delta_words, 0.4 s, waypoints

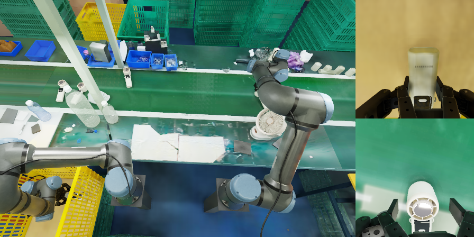R 632 971 848, 0 100 0, 97 0 24, 81. L -700 1329 173, 31 95 -1, 2 0 100, 42. Camera 1023, 2 85 52, 100 -3 0

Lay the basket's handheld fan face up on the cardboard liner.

R left 1 down 24 near 3 tipaway 0 close 41 L left 1 down 10 tipaway 0 open 22
